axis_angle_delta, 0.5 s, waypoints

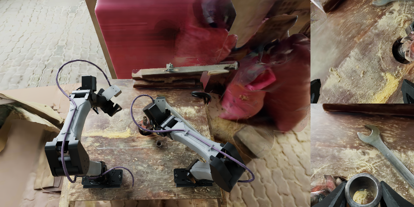R 293 -58 179, 70 1 -72, 5 -100 3, 35. L 337 174 203, 36 -42 -83, -74 -67 2, 90. Camera -101 -26 977, 49 -1 -87, -2 -100 1

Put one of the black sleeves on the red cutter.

right position: -1.3 5.4 3.6; rotation: 0.20 -0.86 0.47 26.2; gripper: 0.0
left position: 0.0 0.0 0.0; rotation: -0.84 0.45 -0.30 0.1
